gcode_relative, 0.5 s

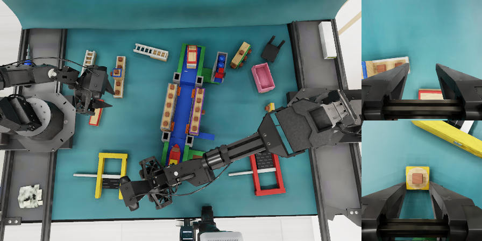R -216 118 17, -18 44 -88, 93 37 0, 30. L 67 239 73, -7 -49 -87, -99 17 -1, 38. Camera -164 7 800, 21 0 -98, -2 -100 0

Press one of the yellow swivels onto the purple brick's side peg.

T1 G91 G1 X13.9 Y-51.7 Z92.3 A-0.9 B7.6 C-9.4 S15.7
T2 G91 G1 X0.0 Y0.0 Z0.0 A0.0 B0.0 C0.0 S36.9
